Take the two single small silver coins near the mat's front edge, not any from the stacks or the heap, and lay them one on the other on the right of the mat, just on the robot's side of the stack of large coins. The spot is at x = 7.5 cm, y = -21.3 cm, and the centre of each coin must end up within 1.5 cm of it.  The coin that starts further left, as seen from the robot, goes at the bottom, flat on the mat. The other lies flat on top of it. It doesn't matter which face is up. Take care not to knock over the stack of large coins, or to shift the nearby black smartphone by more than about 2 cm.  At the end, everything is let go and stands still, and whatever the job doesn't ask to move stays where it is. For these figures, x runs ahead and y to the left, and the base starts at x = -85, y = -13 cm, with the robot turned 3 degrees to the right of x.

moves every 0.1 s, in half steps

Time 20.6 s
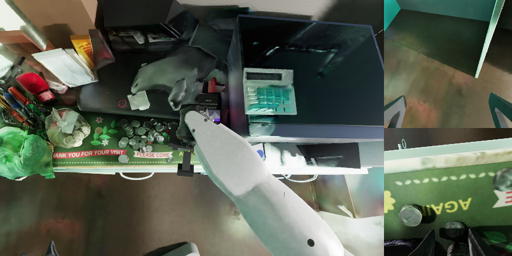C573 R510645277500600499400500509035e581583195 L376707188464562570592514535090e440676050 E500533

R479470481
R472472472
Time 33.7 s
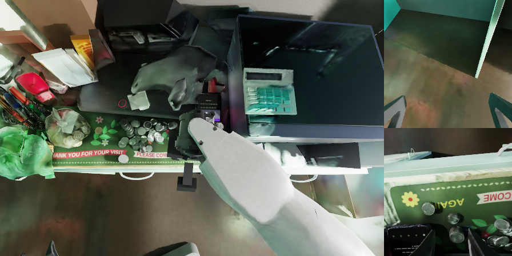C573 R510630269501600500400501508034e588576194 L376707188464562570592514535090e440676050 E500533

hold
hold
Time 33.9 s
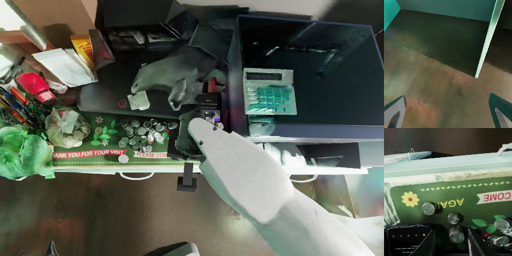C573 R510630269501600500400501508034e588576194 L376707188464562570592514535090e440676050 E500533

R500496500
R500496500
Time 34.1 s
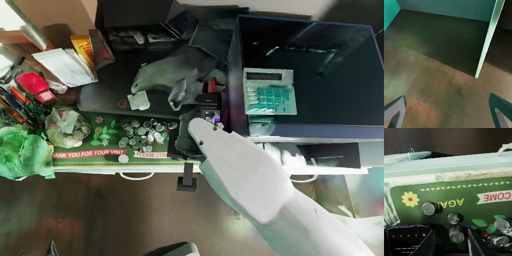C573 R510630269501600500400501508034e588576194 L376707188464562570592514535090e440676050 E500533

hold
hold
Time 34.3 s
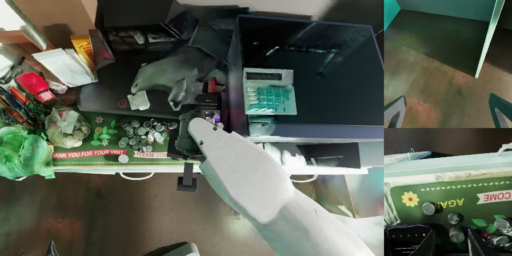C573 R510630269501600500400501508034e588576194 L376707188464562570592514535090e440676050 E500533

hold
hold
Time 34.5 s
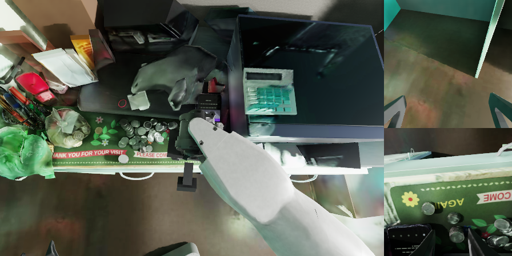C573 R510630269501600500400501508034e588576194 L376707188464562570592514535090e440676050 E500533

hold
hold
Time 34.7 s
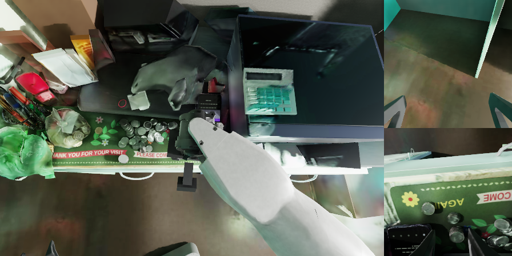C573 R510630269501600500400501508034e588576194 L376707188464562570592514535090e440676050 E500533

done
